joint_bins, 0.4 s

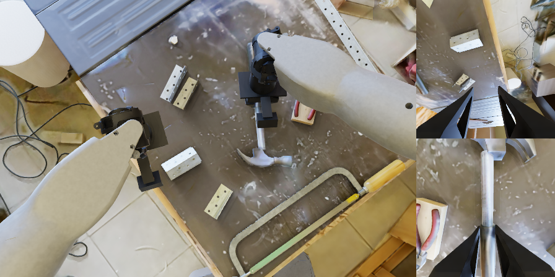R joints -64 -24 90 57 19 43 73, 644 -101 31, -21 2 -98, 21 98 -2, 28. L joints 69 47 -89 -94 -39 -34 65, 609 177 143, 17 0 -99, -3 100 0, 47. Camera 436 85 914, 17 -5 -98, -26 -97 0

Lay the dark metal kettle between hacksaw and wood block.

122 123 125 139 119 124 138 0 128 128 128 128 128 128 128 135
